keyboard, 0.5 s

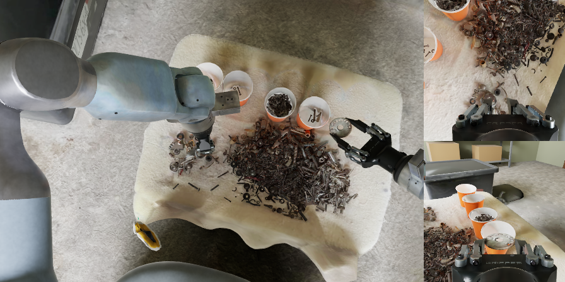R 302 1182 361, -61 46 64, 71 -4 70, 51. L -9 1210 323, 11 99 -8, 15 -9 -99, 27. Camera 1302, 0 96 27, 100 0 0

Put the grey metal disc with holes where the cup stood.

R> d47 f12 w13 k2 e7 x11 L> f9 s1 i1 e12 j2 x1
